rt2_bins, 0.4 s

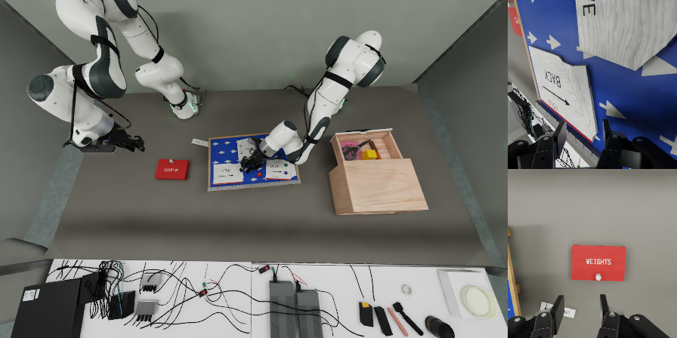R 500 -508 395, 0 0 -100, 0 -100 0, 43. L 527 -53 164, 37 -64 -67, -6 70 -71, 44. Camera 833 38 1054, -33 -4 -94, 0 100 -4

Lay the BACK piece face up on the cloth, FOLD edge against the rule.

0 128 128 128 128 128 128 130 128 128 128 128 128 128 130
